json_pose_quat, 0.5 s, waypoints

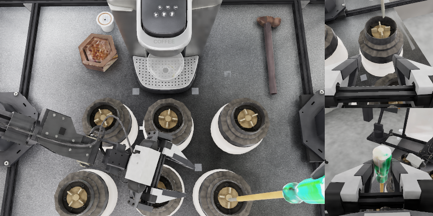R -158 -166 500, -47 83 -28, 87 50 1, 24. L -143 -38 178, -25 -87 -43, -96 28 -1, 51. Camera -163 -2 805, 27 2 -96, 0 -100 -2
{"right": {"position": [-0.158, -0.166, 0.500], "rotation": [0.517, -0.399, -0.694, -0.304], "gripper": 0.024}, "left": {"position": [-0.143, -0.038, 0.178], "rotation": [0.425, 0.505, -0.677, 0.326], "gripper": 0.051}}

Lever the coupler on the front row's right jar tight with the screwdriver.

{"right": {"position": [-0.158, -0.162, 0.486], "rotation": [0.528, -0.404, -0.682, -0.304], "gripper": 0.000}, "left": {"position": [-0.149, -0.042, 0.190], "rotation": [0.432, 0.498, -0.677, 0.328], "gripper": 0.050}}
